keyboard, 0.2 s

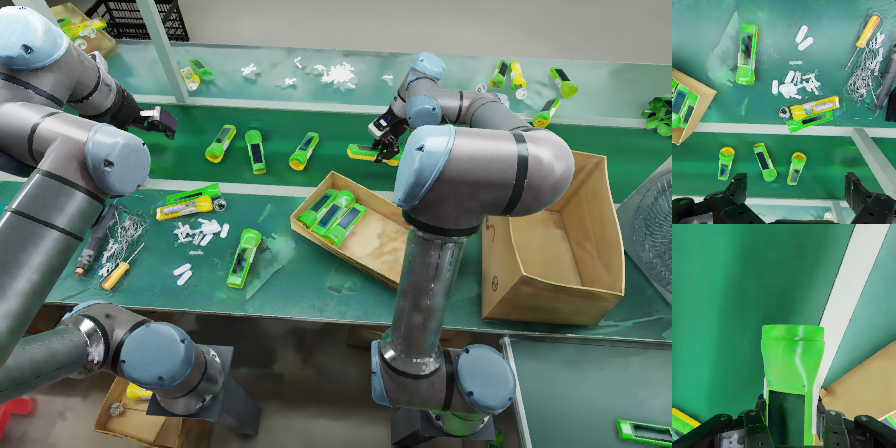R 129 800 808, -33 95 0, 20 7 -98, 42. L -368 516 573, 2 89 46, -100 0 4, 88. Camera 936, 1 82 57, 100 -1 0

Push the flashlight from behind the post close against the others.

R> a8 r5 s61 i6 q10 l3 x40
